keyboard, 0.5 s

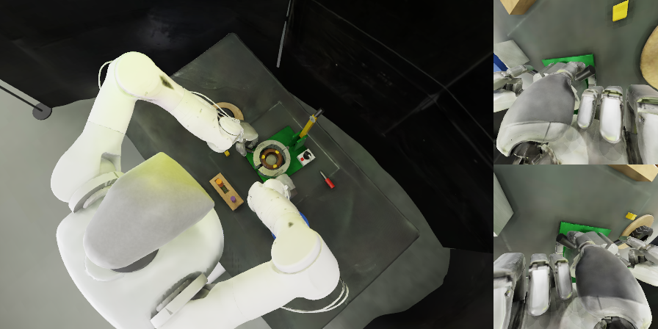R 84 1062 178, -25 97 5, -96 -25 -13, 18, tips -47 -83 196, -44 -107 195, -27 -77 97, -7 -79 92, 11 -87 82. L -17 1063 324, -6 96 -27, 47 26 84, 18, tips -45 80 193, -46 106 193, -27 78 99, -5 79 94, 13 85 84. Camera 1119, -2 97 24, 100 2 0

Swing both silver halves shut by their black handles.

R> a5 w2 e2 z6 thumb -1 2 1 index 0 -1 0 L> s5 q2 z6 thumb -1 -2 1 index 0 1 0
